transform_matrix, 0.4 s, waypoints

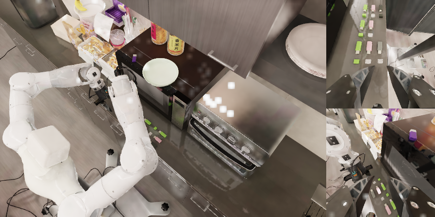R 499 162 269, 34 55 -76, 87 -48 4, 32. L 431 212 52, 1 -49 -87, -100 -3 0, 32. Camera 123 -486 1242, 37 35 -86, 69 -72 0
right matrix: 0.347 0.874 0.339 0.499 0.681 -0.484 0.550 0.162 0.645 0.041 -0.763 0.269; gripper: 0.032
left matrix: 0.030 -0.999 0.015 0.431 -0.869 -0.033 -0.494 0.212 0.494 0.002 -0.870 0.052; gripper: 0.032

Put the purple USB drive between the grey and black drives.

right matrix: 0.425 0.775 0.468 0.547 0.573 -0.630 0.524 0.183 0.701 0.045 -0.712 0.329; gripper: 0.033
left matrix: 0.031 -0.999 0.018 0.431 -0.869 -0.036 -0.494 0.214 0.494 -0.001 -0.869 0.060; gripper: 0.033
